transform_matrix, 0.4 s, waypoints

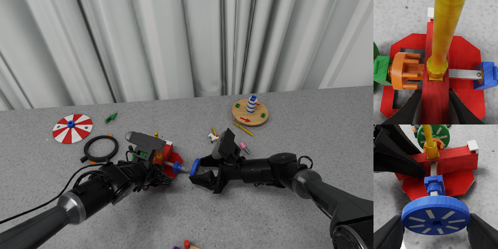R 371 -101 47, 32 82 -48, 87 -45 -19, 59. L 393 14 37, 57 -30 -76, -46 -89 1, 22. Camera 2 -30 654, 66 -7 -75, -10 -99 0
right matrix: 0.370 0.872 0.320 0.371 0.360 -0.452 0.816 -0.101 0.856 -0.187 -0.481 0.047; gripper: 0.059
left matrix: 0.683 -0.455 0.571 0.393 -0.340 -0.890 -0.302 0.014 0.646 0.012 -0.763 0.037; gripper: 0.022

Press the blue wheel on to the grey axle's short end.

right matrix: 0.392 0.868 0.304 0.369 0.360 -0.449 0.818 -0.096 0.846 -0.212 -0.489 0.034; gripper: 0.018
left matrix: 0.683 -0.455 0.571 0.393 -0.341 -0.890 -0.302 0.014 0.646 0.012 -0.763 0.037; gripper: 0.000
